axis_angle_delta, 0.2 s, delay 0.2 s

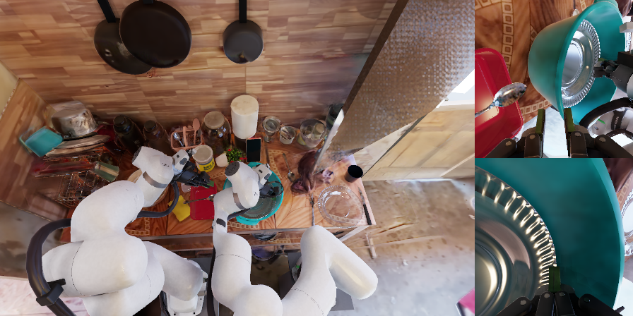R 314 -138 99, -6 -54 -84, -7 -84 55, 0. L 355 157 201, -7 -68 -73, -7 -73 68, 25. Camera -91 28 1210, 49 0 -87, -5 -100 -2

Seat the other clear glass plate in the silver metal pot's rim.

right position: 0.5 -0.2 -1.2; rotation: -0.80 -0.01 -0.59 5.4
left position: 0.0 0.0 0.0; rotation: 0.73 0.52 -0.44 0.1; gripper: 2.5
